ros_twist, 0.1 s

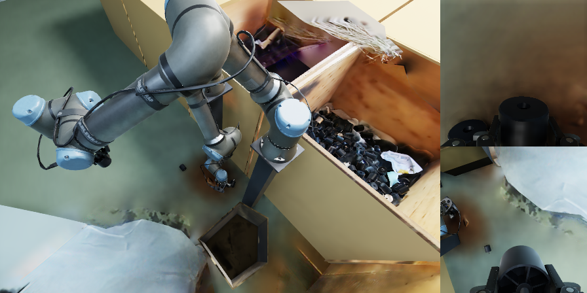R -590 162 963, 6 -6 -100, -97 23 -7, 47. L -85 10 64, 8 6 -100, -47 88 2, 47. Camera -449 -400 1674, 31 38 -87, 78 -63 0

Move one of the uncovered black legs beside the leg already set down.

right_twist: {linear: {x: 0.000, y: 0.000, z: 0.000}, angular: {x: 0.00, y: 0.00, z: 0.00}}
right_gripper: {position: 0.007}
left_twist: {linear: {x: -0.001, y: 0.001, z: -0.055}, angular: {x: -0.02, y: -0.02, z: 0.00}}
left_gripper: {position: 0.006}
